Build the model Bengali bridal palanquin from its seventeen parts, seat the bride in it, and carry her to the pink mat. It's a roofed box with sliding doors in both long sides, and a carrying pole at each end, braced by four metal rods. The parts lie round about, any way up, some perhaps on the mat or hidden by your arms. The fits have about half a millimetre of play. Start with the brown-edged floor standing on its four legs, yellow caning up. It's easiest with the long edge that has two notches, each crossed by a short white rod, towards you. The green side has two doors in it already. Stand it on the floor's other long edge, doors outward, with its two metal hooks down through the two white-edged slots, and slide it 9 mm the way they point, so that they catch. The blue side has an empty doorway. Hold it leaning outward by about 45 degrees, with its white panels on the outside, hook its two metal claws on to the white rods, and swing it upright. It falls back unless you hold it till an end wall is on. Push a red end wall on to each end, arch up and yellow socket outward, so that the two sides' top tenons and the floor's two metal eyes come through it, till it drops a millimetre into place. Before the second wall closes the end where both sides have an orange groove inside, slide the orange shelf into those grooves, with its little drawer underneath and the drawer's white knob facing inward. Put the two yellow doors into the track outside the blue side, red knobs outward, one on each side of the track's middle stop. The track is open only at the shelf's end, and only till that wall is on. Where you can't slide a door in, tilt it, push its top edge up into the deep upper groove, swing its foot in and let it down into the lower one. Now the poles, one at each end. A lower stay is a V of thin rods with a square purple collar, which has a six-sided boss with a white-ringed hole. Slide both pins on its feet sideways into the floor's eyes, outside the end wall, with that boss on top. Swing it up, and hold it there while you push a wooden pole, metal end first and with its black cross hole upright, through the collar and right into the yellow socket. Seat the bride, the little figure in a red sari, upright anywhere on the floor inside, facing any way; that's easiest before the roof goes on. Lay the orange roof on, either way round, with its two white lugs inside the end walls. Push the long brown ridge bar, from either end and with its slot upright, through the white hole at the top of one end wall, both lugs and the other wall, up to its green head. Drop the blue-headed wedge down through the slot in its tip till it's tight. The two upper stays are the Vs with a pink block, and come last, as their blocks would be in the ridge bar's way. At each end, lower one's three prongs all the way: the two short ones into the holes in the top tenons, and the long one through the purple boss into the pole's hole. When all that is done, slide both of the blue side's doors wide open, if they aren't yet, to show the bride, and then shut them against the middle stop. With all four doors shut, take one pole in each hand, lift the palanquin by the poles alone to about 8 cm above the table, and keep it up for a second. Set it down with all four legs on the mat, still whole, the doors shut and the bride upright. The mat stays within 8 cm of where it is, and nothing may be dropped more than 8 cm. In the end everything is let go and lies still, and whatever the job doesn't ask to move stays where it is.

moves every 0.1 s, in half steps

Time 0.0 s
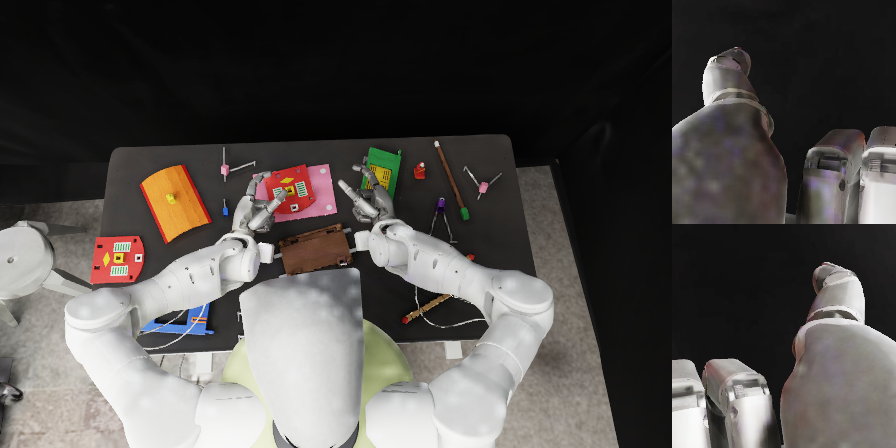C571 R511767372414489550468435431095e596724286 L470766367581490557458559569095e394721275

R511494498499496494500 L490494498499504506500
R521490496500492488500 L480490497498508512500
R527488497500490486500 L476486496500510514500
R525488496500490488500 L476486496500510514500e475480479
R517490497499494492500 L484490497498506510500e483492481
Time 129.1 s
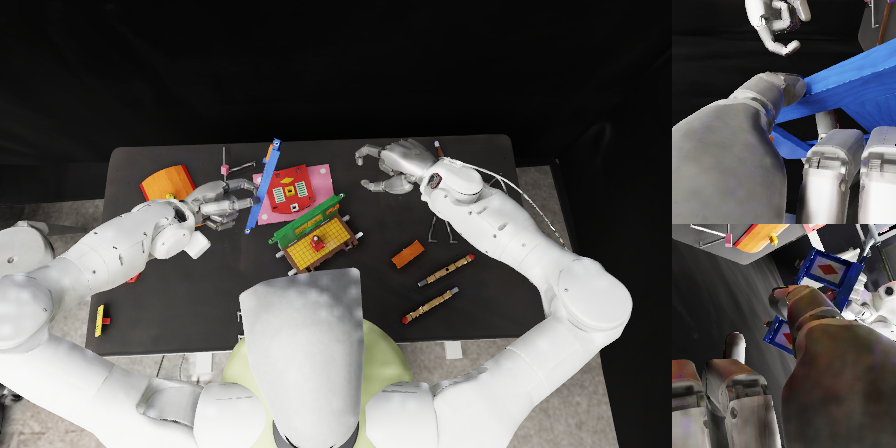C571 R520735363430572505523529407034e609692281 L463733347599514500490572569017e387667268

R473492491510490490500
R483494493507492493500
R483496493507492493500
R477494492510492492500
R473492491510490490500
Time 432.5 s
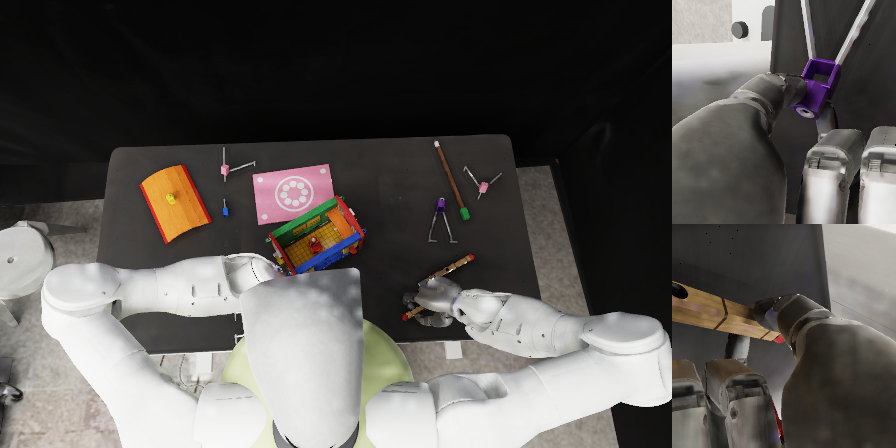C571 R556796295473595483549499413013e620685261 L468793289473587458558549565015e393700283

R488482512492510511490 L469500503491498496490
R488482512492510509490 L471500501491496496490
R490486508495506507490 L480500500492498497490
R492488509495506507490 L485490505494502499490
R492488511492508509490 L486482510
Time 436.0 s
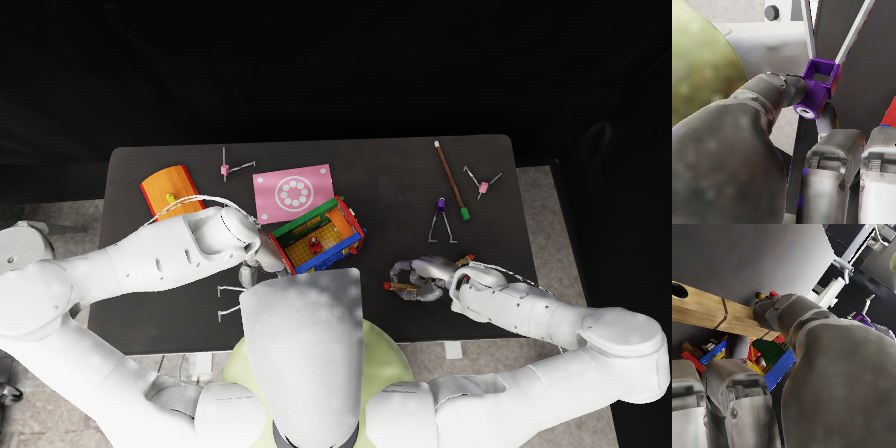C571 R543780308431566472516476404013e620688263 L466754300481586452560548564015e390673276

R493492507495506505490 L517486517503496496490
R493492507495506505490 L517486519503496496490e515480507
R493492507495506507490 L515486519503498496490e515478507
R493492507495506507490 L515486517503498496490
R493492507495506505490 L517486517503496496490
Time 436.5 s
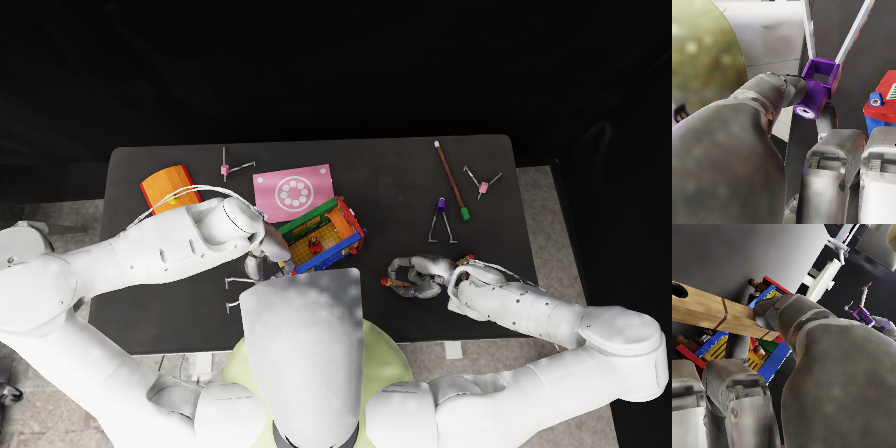C571 R541778309425561472513472405013e619688263 L470751305486588454560545566015e393670278

R495494505497506504490 L513488517
R495494505497506504490 L513490517503498496490
R495492507495506505490 L517490517503498494490
R495492507495506505490 L519490520503496494490
R493494507495506505490 L519492520503496496490e515486509
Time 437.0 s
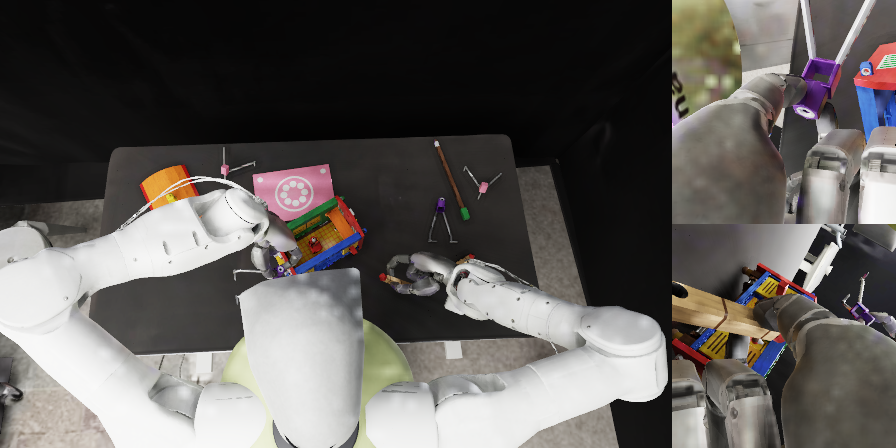C571 R540776311421556474509469405013e620688263 L475748310491589456559541569015e395669280

R493494507495506507490 L517492519503496496490e517486509
R493492507495506507490e503508496 L517490519503496496490
R495492507493506505490e503508494 L519490520503496496490
R495494505495504503490 L515494517
R495496507495504503490 L515494517503498496490
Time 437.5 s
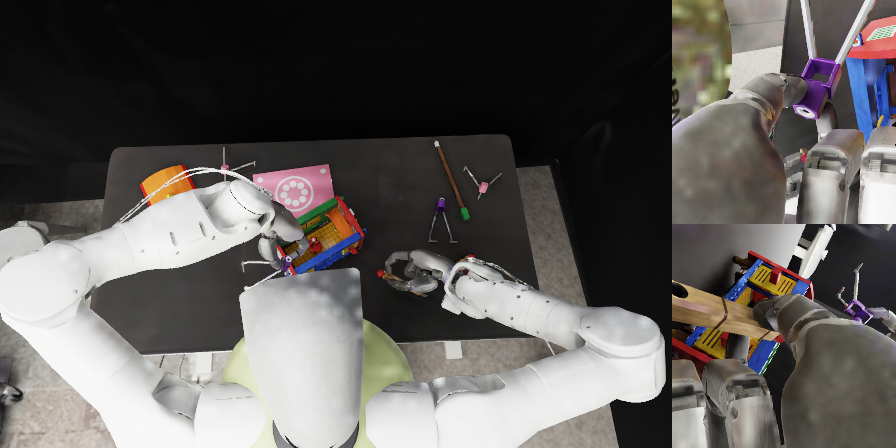C571 R538775312418551475506465407013e620689263 L479746314494590457558538572015e398667282

R495494507495506505490 L517492517503498494490
R495494507495506505490 L519492520503496494490
R493494507495506505490 L519494520503496494490
R493494507495506505490 L519494520503496496490
R495492507495506505490 L519492520503496496490
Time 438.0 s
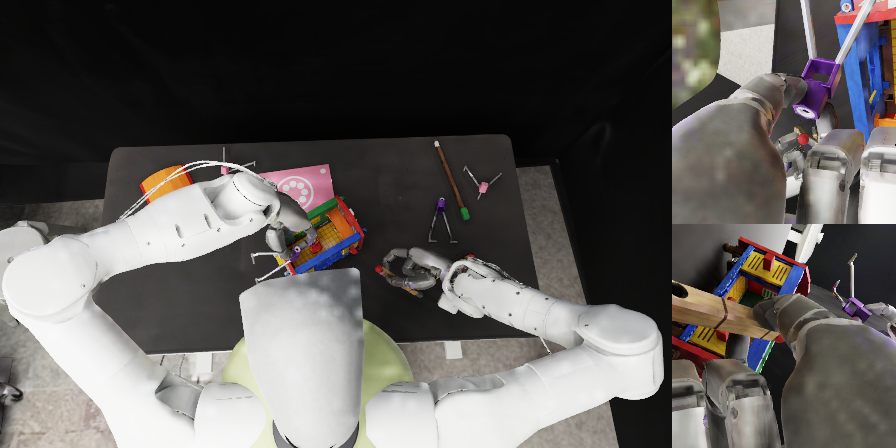C571 R536773314414545477503460408013e619690264 L484744320500592460557533575015e401667284

R495492505495506505490 L519492520503496496490
R495494505495504505490 L515494517503498496490
R495496505495504505490 L515494517503498496490
R495496505493506505490 L517494517501496494490
R495494507493506505490 L519494520501496494490
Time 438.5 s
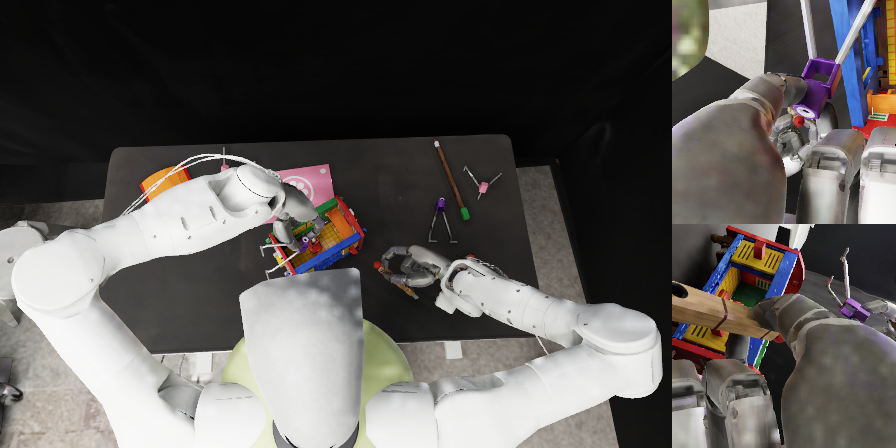C571 R535772316411540479501455411013e619690264 L489742325505592462556529577015e403667286

R495494507495506505490 L519492520503496496490
R495496505495506505490e503508494 L519492520503496496490
R495494505495506505490e503508494 L517492519503496494490
R495494505493506505490 L517494519503496494490
R495496505495506503490 L515494517
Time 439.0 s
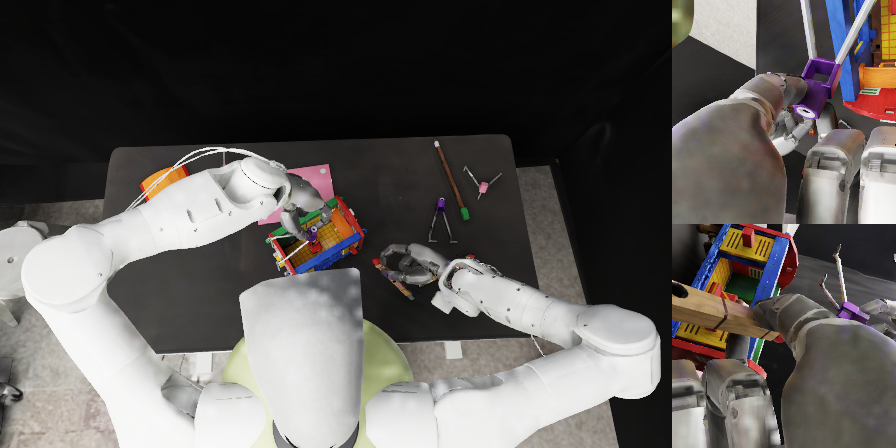C571 R534770317408534482498450413013e619691264 L493740330510593464555525580015e406668288

R495496505495504503490 L517494517503498496490
R497496508493506505490 L519494518503496494490
R497496508493506505490 L519492520503496494490
R495496505493506503490 L517492519503496494490
R495496505493506505490 L519494520503496494490
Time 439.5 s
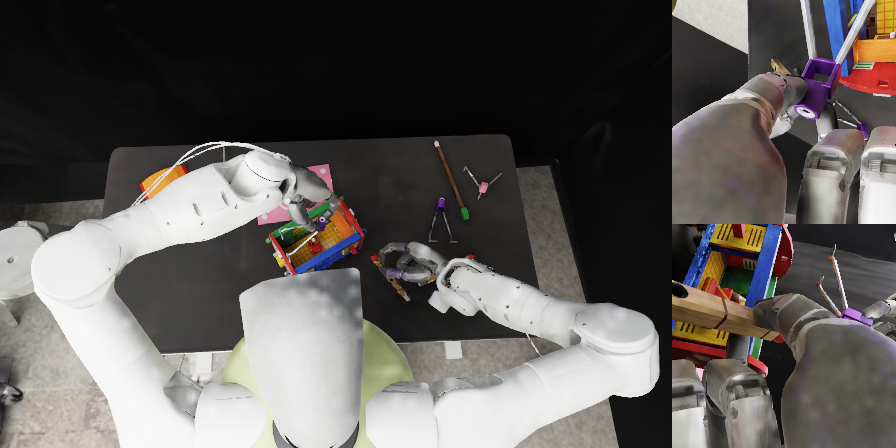C571 R533769319406530485496445417013e619691265 L498738335516593467553520583015e408668290

R495496505495506505490 L519494520503496494490
R495496505495506505490 L519492520503496496490
R497496506495504503490 L515494517503496496490
R497496506495504503490 L515494517501496494490
R497498506493506505490 L517492519501496494490
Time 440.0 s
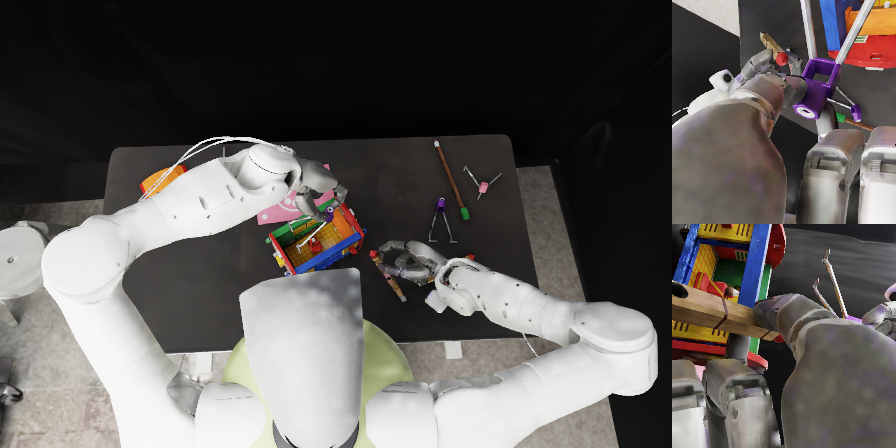C571 R532768320404525488495441420013e619692265 L502736340521593470550516585015e411669292

R497498506493506505490 L519492518503496494490
R495496505493506503490 L519494520503496494490
R495496505493506503490 L519494520503496496490
R497496508493506505490 L519492520503496496490
R497498506493506505490 L519492520503496494490
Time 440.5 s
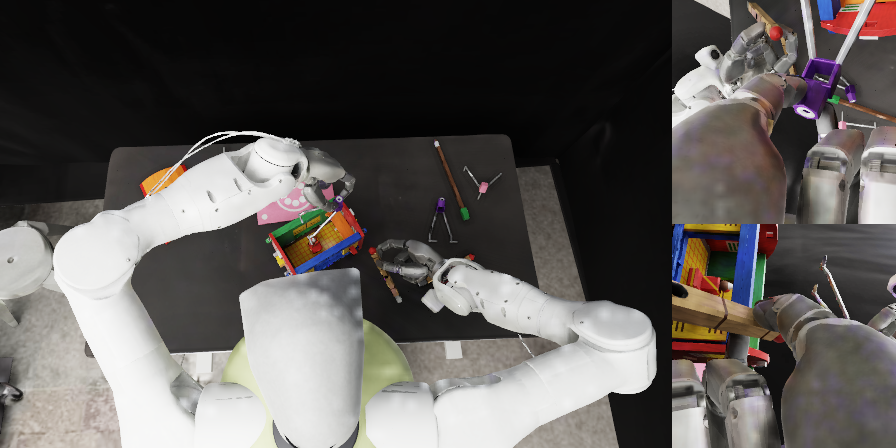C571 R531767321402520492493435424013e619692266 L507734346526593474548511587015e414670294

R497498504495504503490 L515494517503496494490
R497498506495504503490 L515494517503496494490
R497498506493504505490 L519494518503496494490
R497498506493506505490 L519494520503496494490
R497498506493506503490 L519494520501496494490
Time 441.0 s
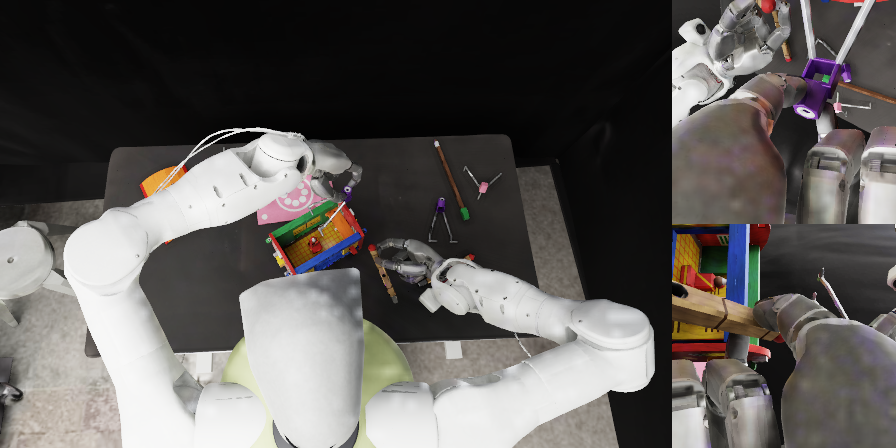C571 R530766323401515496492431428013e618693266 L512732351532592477545507589015e417671296

R497498506493506503490 L519492520501496494490
R497498506493506505490 L519492520503496494490
R497498504493506505490 L519494520503496494490
R497498504493504503490 L516496515503496496490
R497498504493504503490 L517496517503496496490
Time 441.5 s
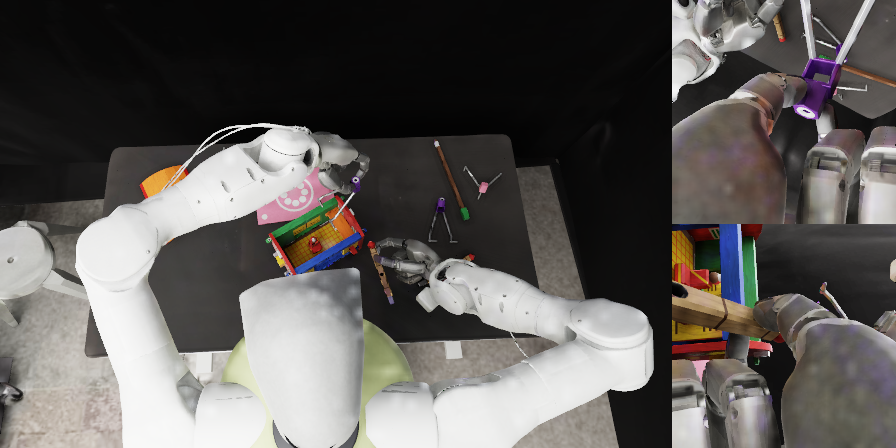C571 R529766324401512500492426433013e618693267 L516730356537591481542502591015e420673298

R497498504493504503490 L519496520503496494490
R497500504493504503490 L519498520503496494490
R497500506493506505490 L519498520503496494490
R499500506493506505490 L521498520503496494490
R499498504493506503490 L519498520501496494490
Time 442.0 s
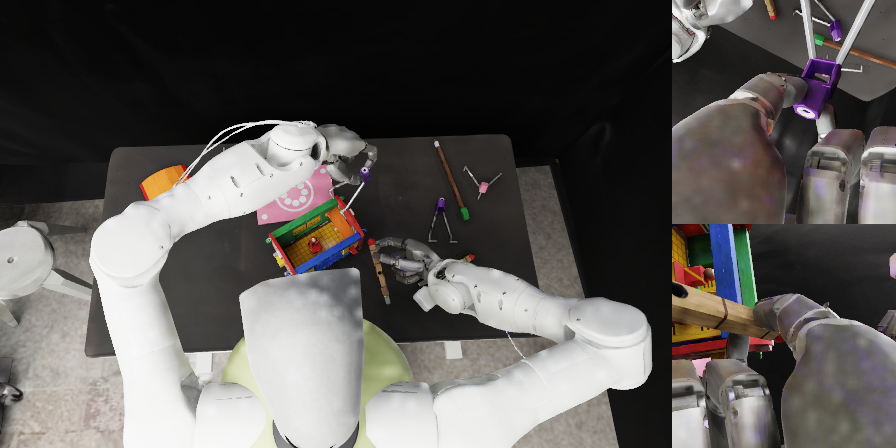C571 R529766325400508504491422438013e618693267 L521729361542589485538498592015e424675300

R497498504493504503490 L519498520501496492490
R499500504493504503490 L517498517503496494490
R499500504493504503490 L516504515503496496490
R497500504493506503490 L517510517503496494490
R497500504491506505490 L517514517503496494490
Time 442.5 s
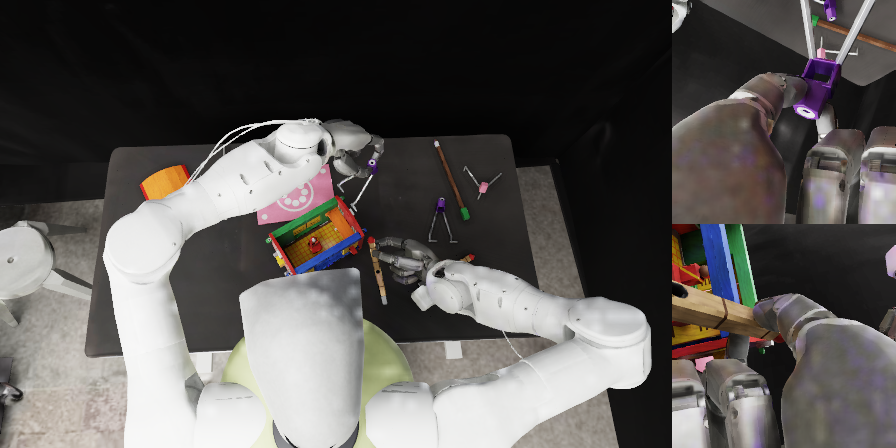C571 R528765326400505508491418444013e618693267 L526730366548587489534494594015e428678301

R499500506491506505490 L517514517503496494490
R499500506493504503490 L517514517501496494490
R499500504493504503490 L517514517501496496490
R497500504491506505490 L519514518503496494490
R498500502493504503490 L514510511
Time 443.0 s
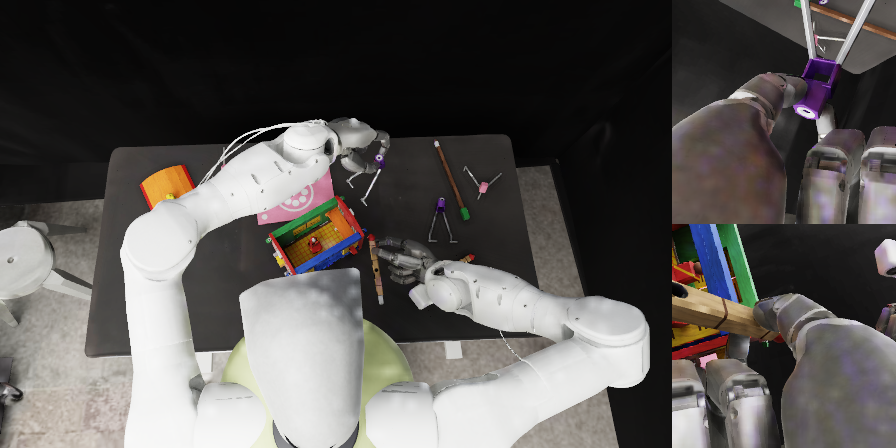C571 R528765327401502512492414450013e618694268 L530734371552585492530490595015e432682303

R500502502495502503490 L507516505
R499502504493504503490 L503524505
R499500504491506503490 L504530503
R499500504491506503490 L504528503500498498490
R499500504493504503490 L504528503
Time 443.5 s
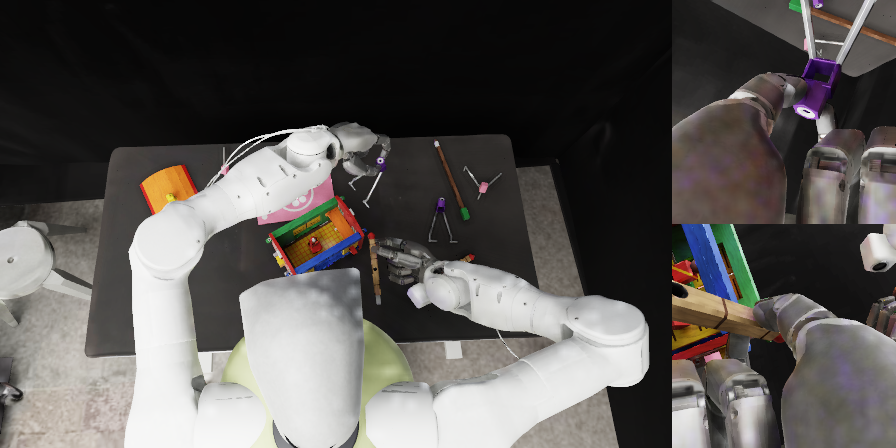C571 R528765328401500516493410456013e617694268 L531740372553585493529489595015e434686304

R499502504493504503490 L504528503
R499502504491506505490 L504528503
R499500504493504503490 L504522503
R500502502493504503490 L502524500
R500502502491504503490 L500526498
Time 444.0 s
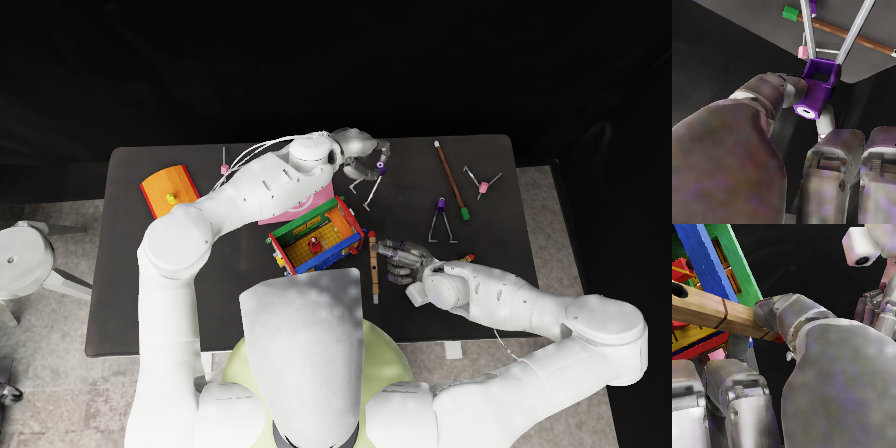C571 R528766329402498521494407463013e617694269 L532747373553584493529489595015e436689304

R500502502491504503490 L500528498
R499502504493504503490 L500528500
R499502504493504503490 L500530500
R501502504491504505490 L502530500
R502502502491504505490 L502528498
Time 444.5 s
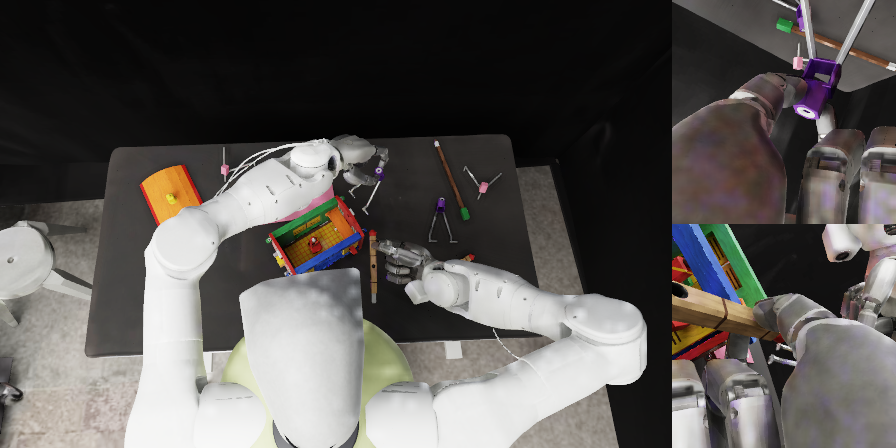C571 R528766330403497525496405469013e617694269 L532754373553584493529489595015e437693304

R500502502493504503490 L500524498
R500504502491504503490 L500524498
R501504504487506504490 L503526496499498504490
R501504504487508504490 L503528496497498506490
R501506504487506504490 L503528496497498506490
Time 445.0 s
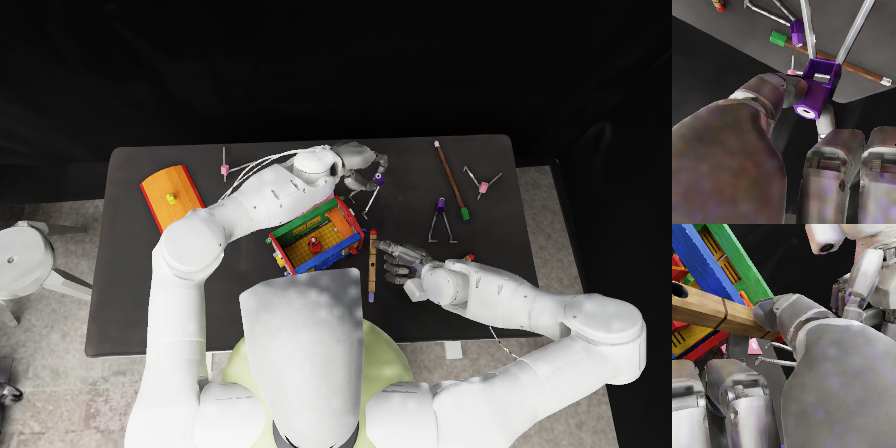C571 R528767331405496531498402480013e617695269 L532761372551586493528491596015e440696305

R501506504487506504490 L503528494497498506490
R503506505487508506490 L505528497496500509490e514520499
R503508505484508507490 L506528499494502511490e525520498
R503508505483508507490 L509528497494502513490
R503506505485506505490 L509526497494504511490
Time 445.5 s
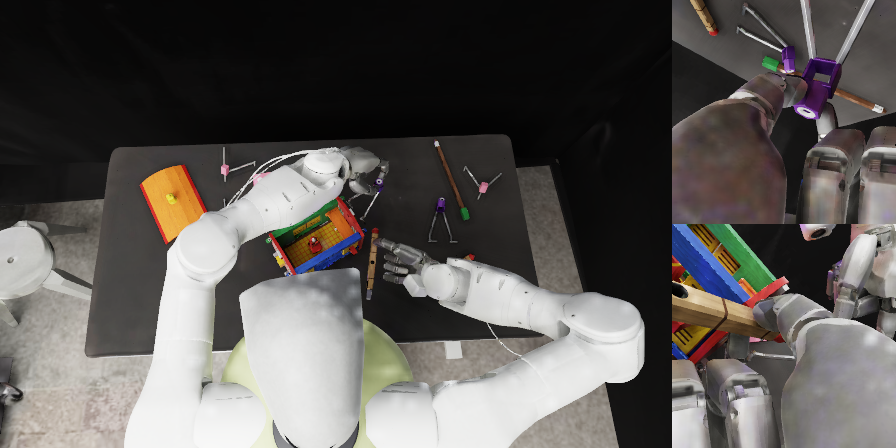C571 R529769333407495537503400492013e617695270 L533768372543590489529498596015e445700304

R503508505485506505490 L502526498494504509490
R505510505481508507490 L498528498496506509490
R505512505479510506490 L498528498496508509490
R504508503487506504490 L498518498497504506490
R504508503487506504490 L493514493
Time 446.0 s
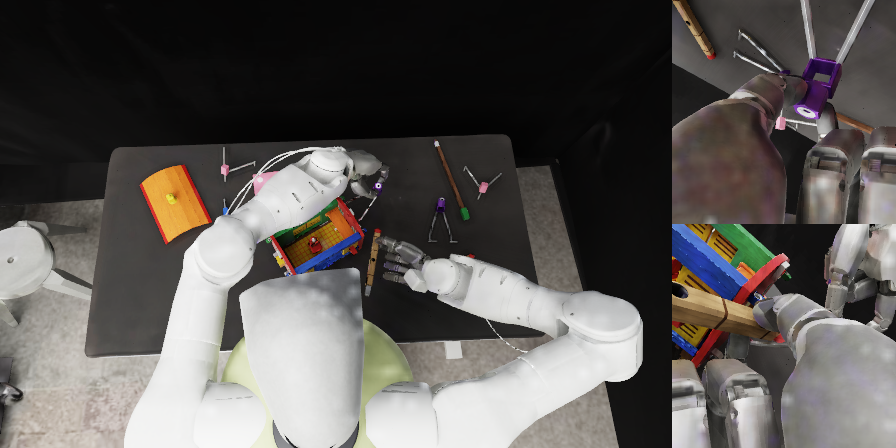C571 R531771334411496545508401508013e616695270 L533774371536592484533504594015e451703304

R503508505483508505490 L485516491
R503508505483506505490 L483516493e476516500
R503508505487506506490 L487512494e478518498
R505512505483508507490e500510498 L492508497
R505512505476510508490
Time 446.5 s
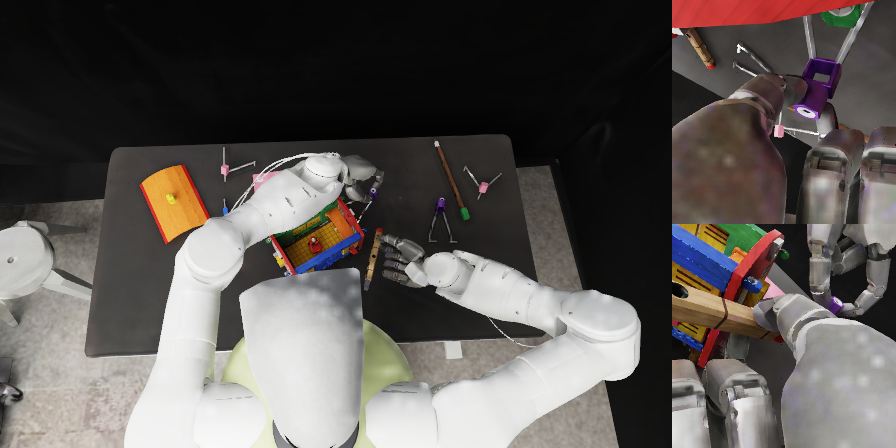C571 R532774336415499552516404523013e616696271 L530777369536592484533504594015e447705304

R507512505479510506490
R505510505483508505490
R506510503483508505490
R506510503483506507490
R504508503485506505490
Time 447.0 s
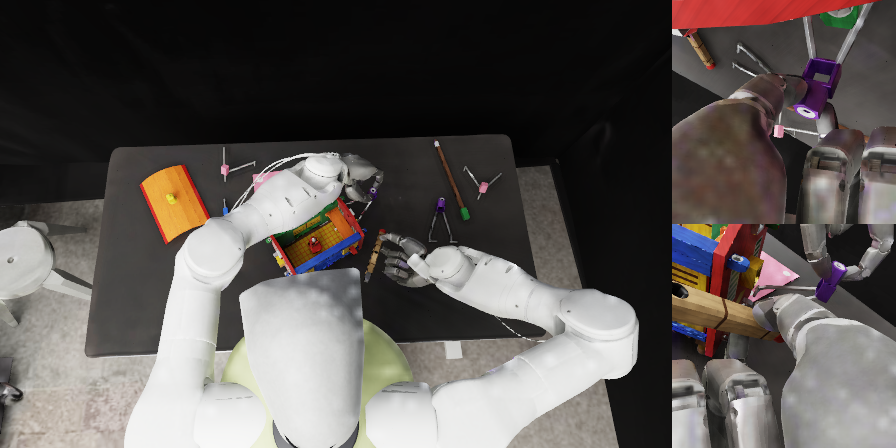C571 R534777337419503558523410537013e616697271 L530777369536592484533504594015e447705304

R501506504487506504490
R502508502487504504490
R504508503489504504490
R504506503489504504490 Le496512497
R502506502489504504490 Le494514497
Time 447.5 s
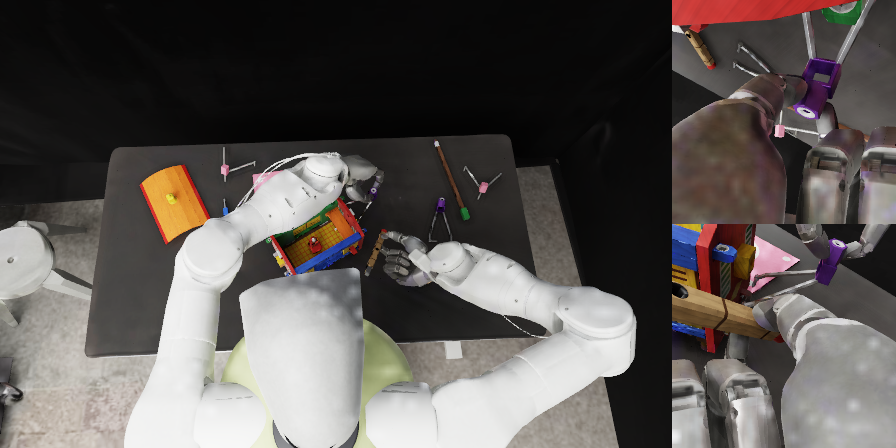C571 R535778338422506562529416545013e615697272 L530777369536592484533504594015e446706303

R502506502489504502490
R502506500489504502490
R502504502489504504490
R502504502489504504490
R502506502489504502490
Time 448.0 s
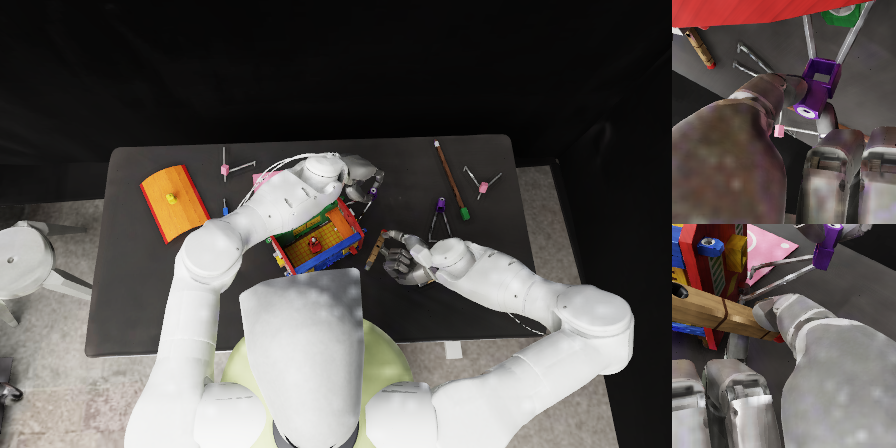C571 R535780339424510564533421552013e615698273 L530777369536592484533504594015e446707303

R504506501489504502490
R502506500489504504490
R502504502493504503490
hold
hold
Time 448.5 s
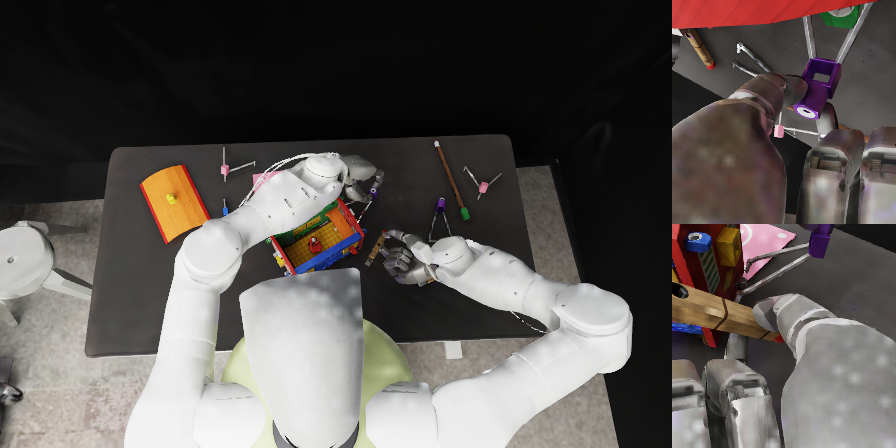C571 R536781340426512566536425555013e615698273 L530777369536592484533504594015e446707303

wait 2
L498500498
L497502493500502500490
L497502493
L499502494502502498490
L499502496
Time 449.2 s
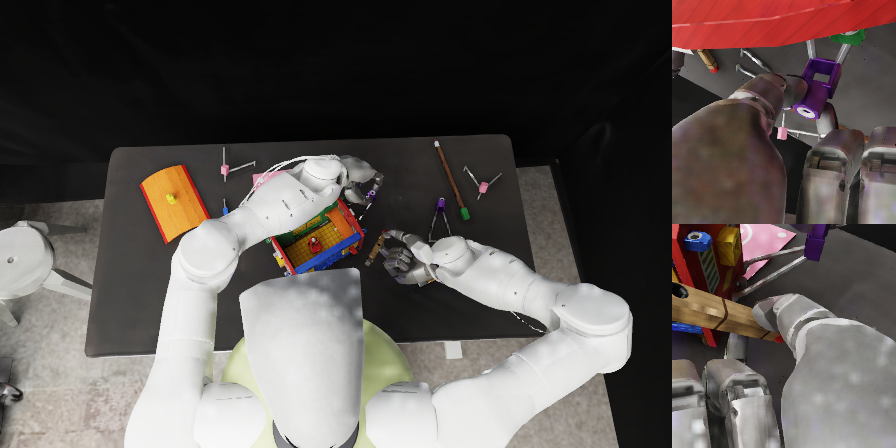C571 R536781340426512566536425555013e615698273 L530778368536592484534503594015e444707303

L497502495502502500490
L499500496
hold
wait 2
L502500498
L503500496500502500490
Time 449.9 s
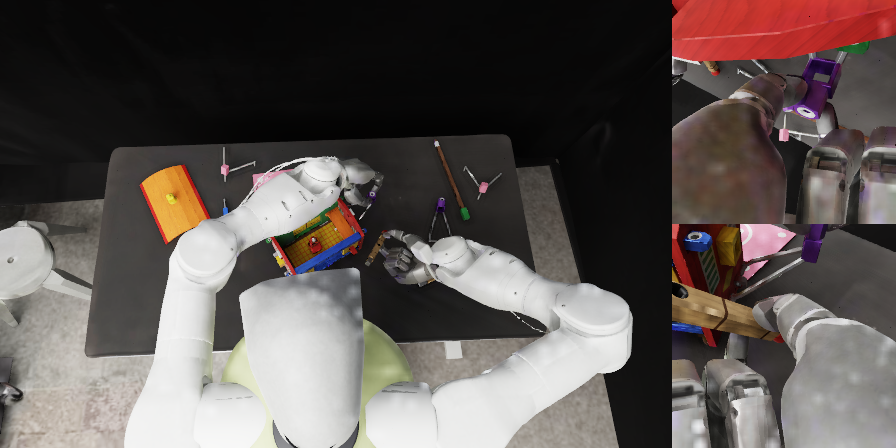C571 R536781340426512566536425555013e615698273 L529778367535592484535502594015e443707303

L503500494
L503500496
hold
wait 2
L503500496
L503500494
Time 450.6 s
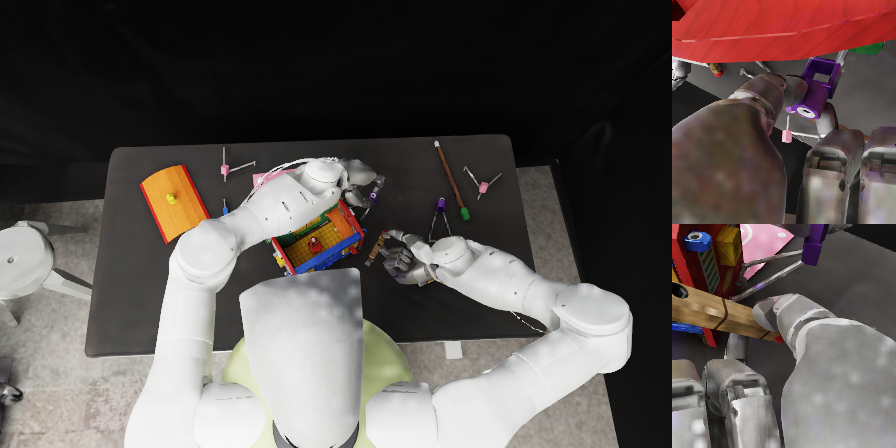C571 R536781340426512566536425555013e615698273 L530778366535592484536502593015e443707303

hold
hold
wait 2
L503500496
L505500495
L503500496
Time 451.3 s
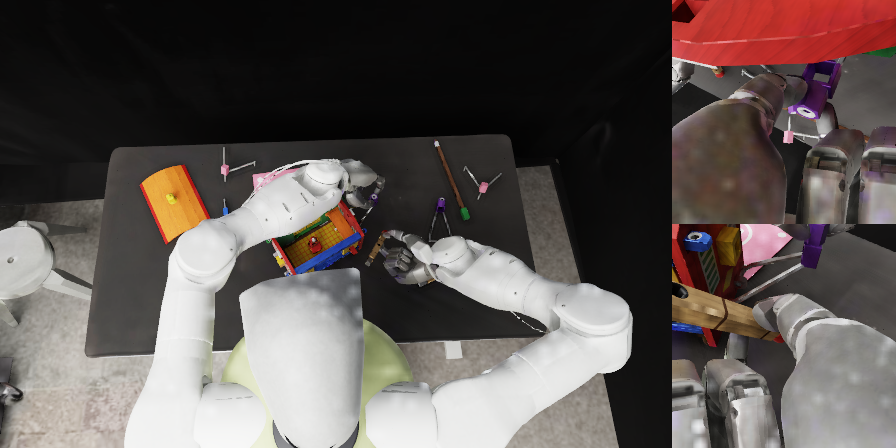C571 R536781340426512566536425555013e615698273 L531778365535592484536502593015e443706303

hold
hold
hold
L502500498
L503500496
L503500494
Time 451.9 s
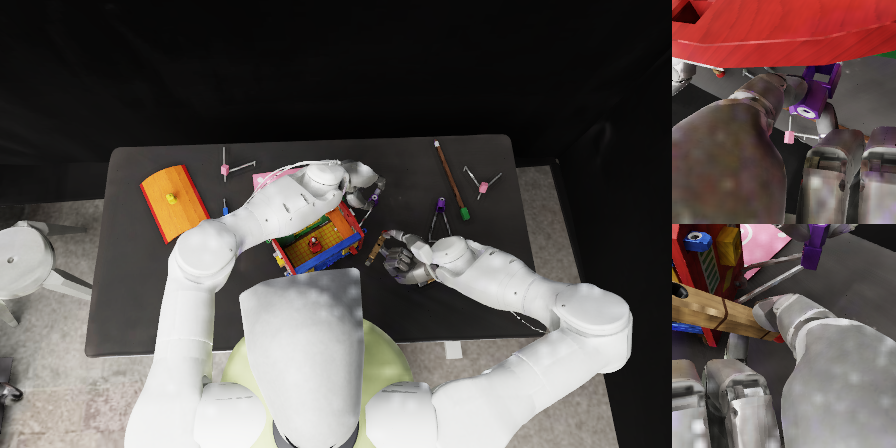C571 R536781340426512566536425555013e615698273 L531778365535592484536502593015e443706303

L503500496
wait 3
L502500498
L502500498
L500500498
hold
hold
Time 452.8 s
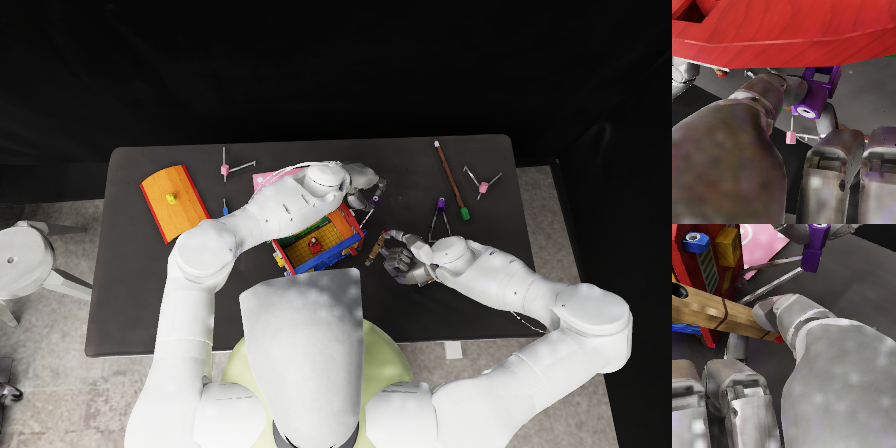C571 R536781340426512566536425555013e615698273 L531778364535592484536502593015e443706303

hold
L502500498
L503500494
L503500494500502500490
hold
hold
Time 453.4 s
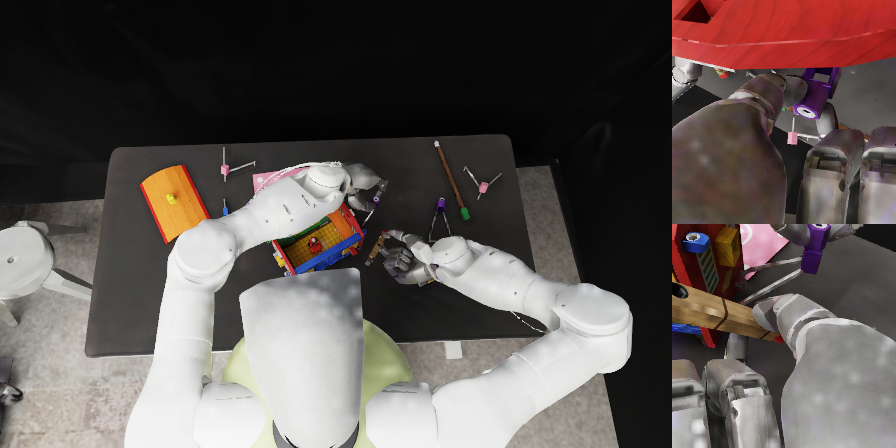C571 R536781340426512566536425555013e615698273 L532778364535592484536502593015e443706303

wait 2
L501500496
L503500494
L503500494
L503500496
hold
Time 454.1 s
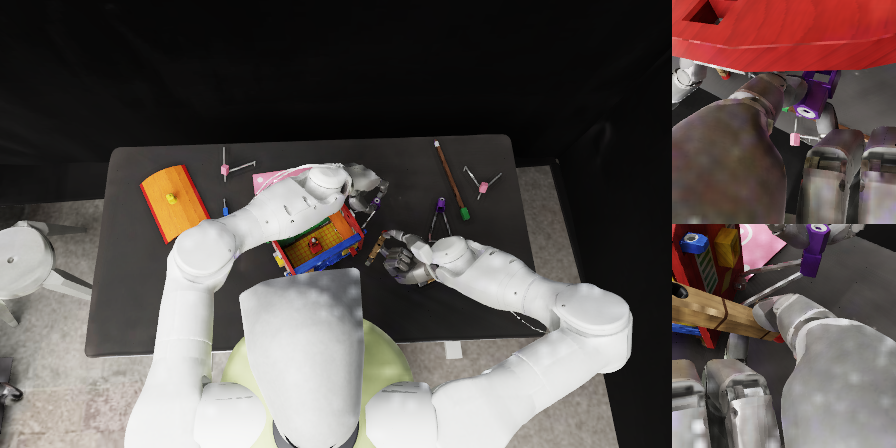C571 R536781340426512566536425555013e615698273 L532778363535592484537502593015e443706303

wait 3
L503500496
L503500494
L503500494
hold
hold
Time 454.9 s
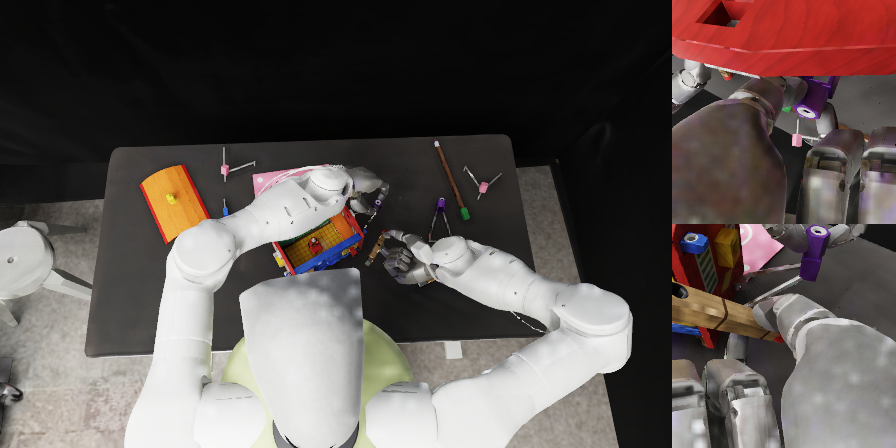C571 R536781340426512566536425555013e615698273 L533778362535592484537502593015e442706303

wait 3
R500488500 L500498500
R502476500
R502472502
R502472502 L498498500502500498490
R502472502
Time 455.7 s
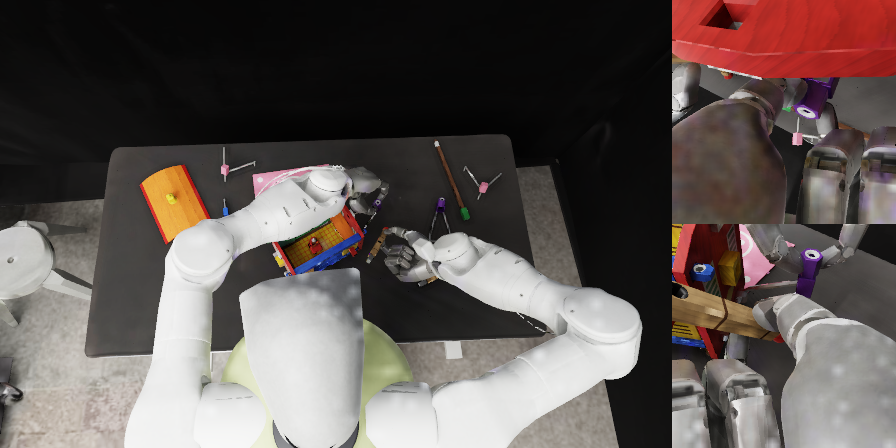C571 R536775340426512566536425555013e616696271 L533778362536592484537502593015e442706303

R504472503
R504472503500502498490
R502482502
R506488509505502497490 L498498498500500498490e490510498
R513490517507504495490 Le488512498
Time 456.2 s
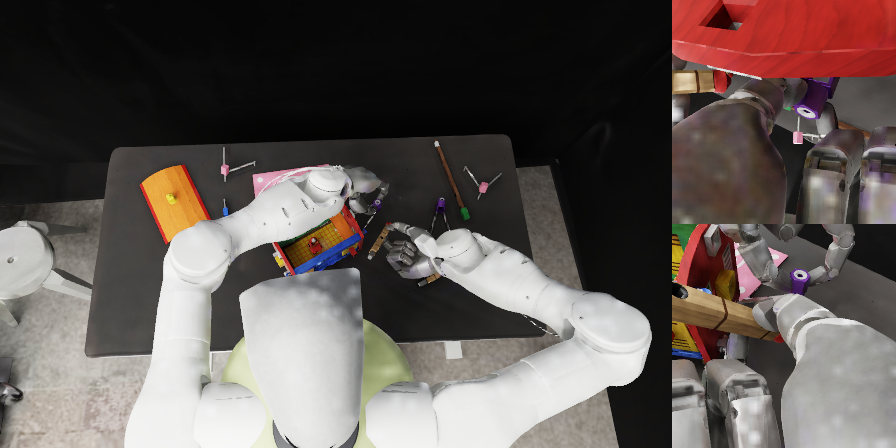C571 R537769341427512567536423553013e618694268 L533778361536592485537501593015e441707303

R517488521507504493490 L498500500501500496490
R517488521507504493490
R517488521507506493490 L498498500
R517488519507506493490
R510492512505502495490
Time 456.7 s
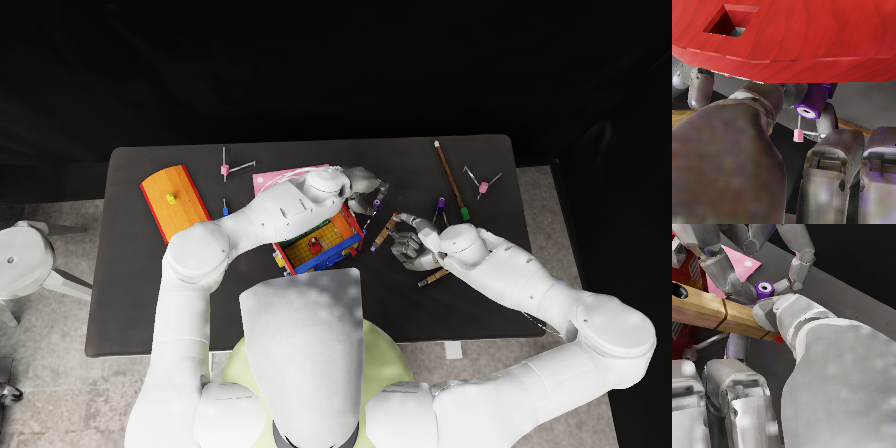C571 R541766346430512571533418547013e618693267 L532778361537592485537500593015e440707303

R512496514505502495490 L498498498502500498490
R517498521507506493490
R518498524510506492490 L498498500500500498490
R517498521509504494490
R517498521507504493490 L498498500501500496490
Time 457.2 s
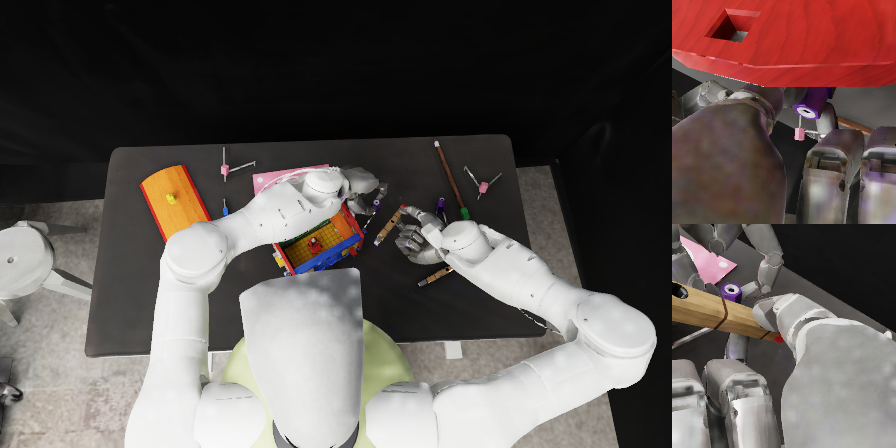C571 R545766351434512574530413540013e618693267 L532777361539591485537499593015e439708303

R515498521507504493490
R515498521507506493490
R517498521507506493490
R519500522507506493490
R518500524510506492490
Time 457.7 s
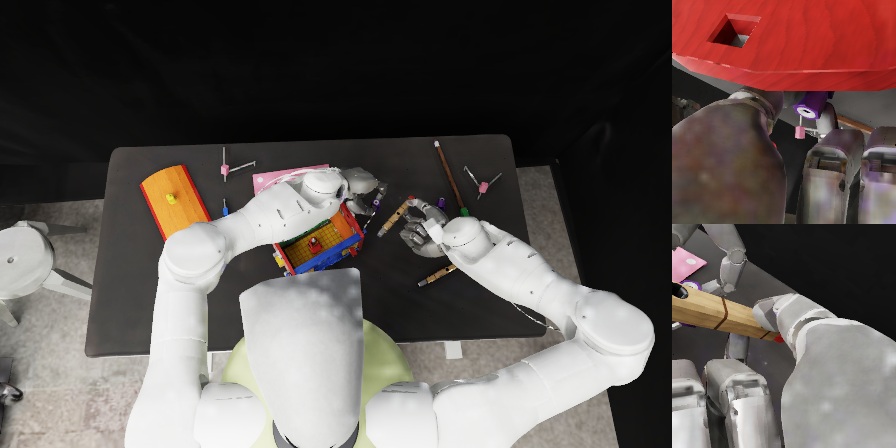C571 R550765357439511579526409532013e617693268 L532777361539591486537499593015e438708303

R516500523510506492490
R513498519507506493490
R515498519505506495490
R517500521505506493490 Le496510497
R516500523507506493490 Le496512497
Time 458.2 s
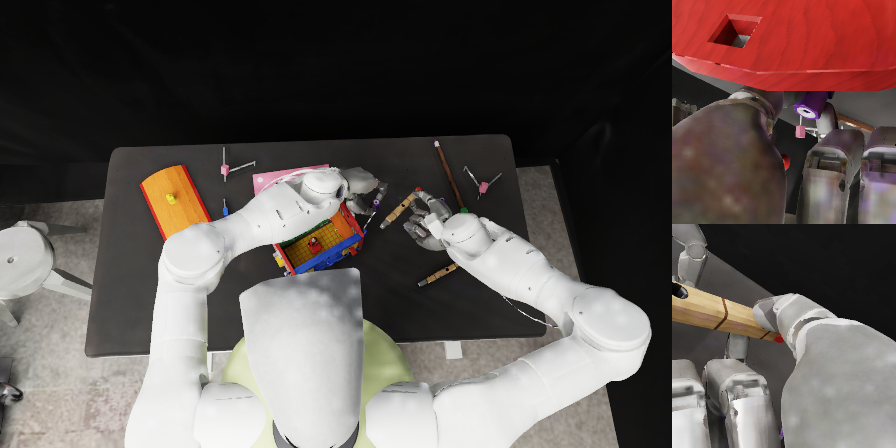C571 R554765363444509583521406525013e617693270 L532777361540591486537498593015e438709303

R517500521507508493490
R517500521507508493490
R515500519505506493490
R515498519505506493490
R517500521507508493490
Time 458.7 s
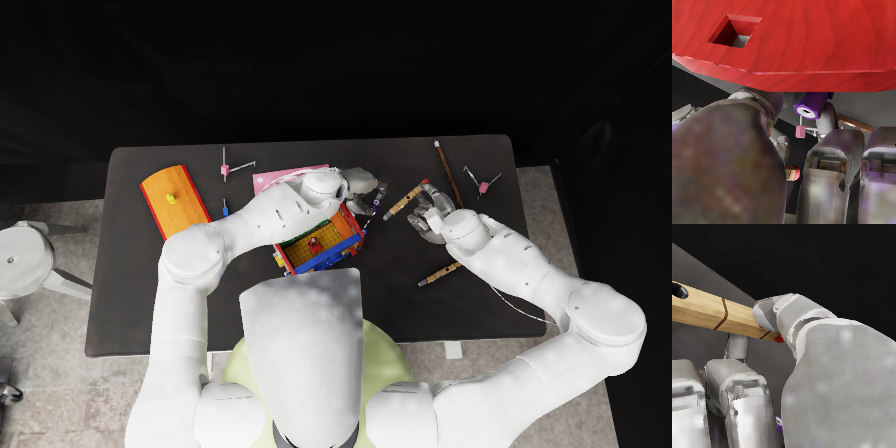C571 R558765368451508587516403518013e616693272 L532777361540591486537498593015e438709302

R517500521507508493490
R517500521505508493490
R516500523505508493490
R513500519505506495490
R513500517505506495490
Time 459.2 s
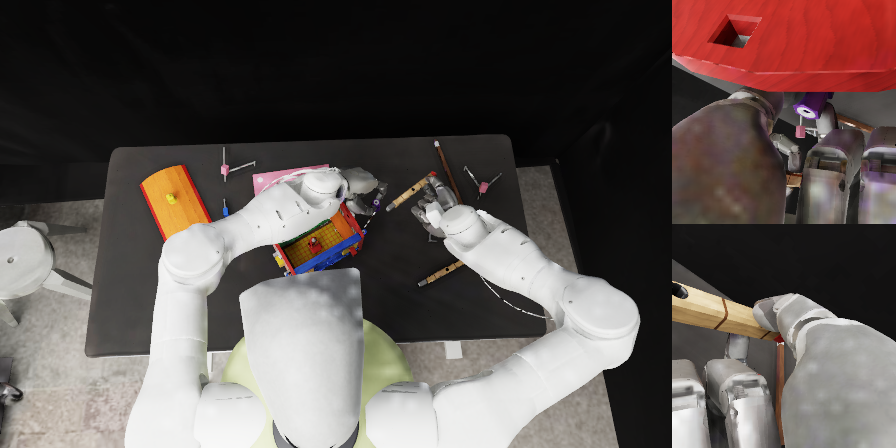C571 R563765373457506590511401512013e614694275 L532777361540591486537499593015e438709302

R515500521507508495490
R516502523507510493490
R517502521505510493490
R517502521505508493490
R513502517505506495490
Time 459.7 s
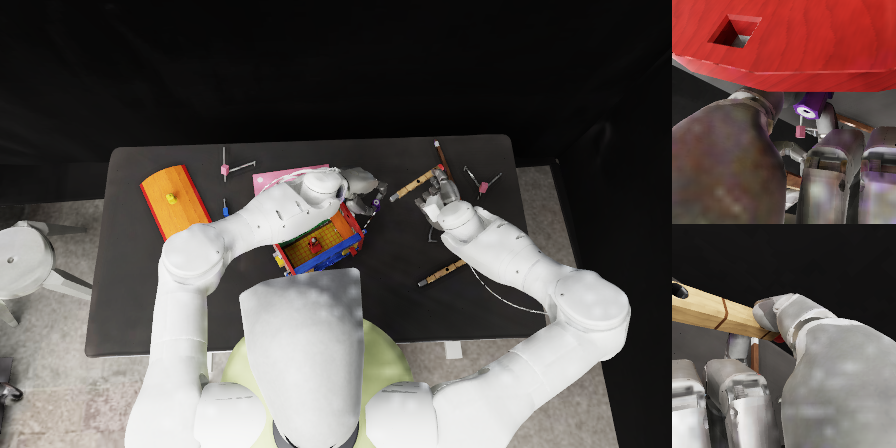C571 R567766379465503594506400506013e612695278 L532777361540591486537499593015e438709302

R510508514505506497490
R511516516505506495490
R511520516505506495490
R511518516505506495490
R511518516505506495490
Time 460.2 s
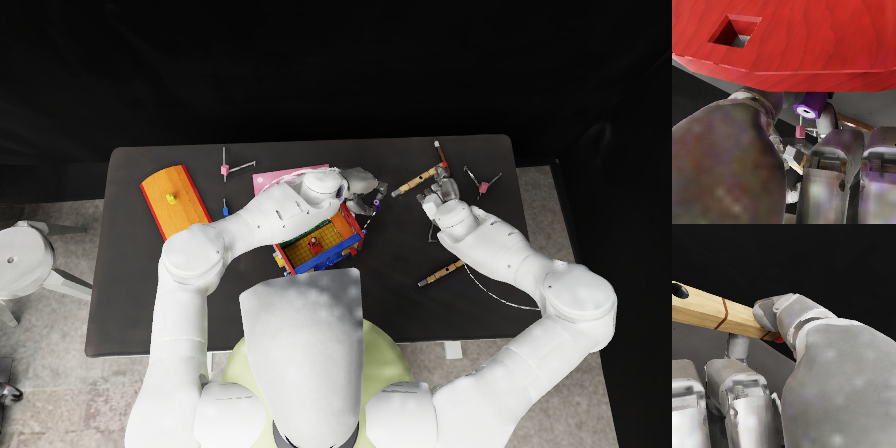C571 R570770383470501596501400501013e609698281 L532777361540591486537499593015e438710302

R511516516503506496490
R506510509 Le496510497
R500512502 Le496510497
R498518500
R498518500
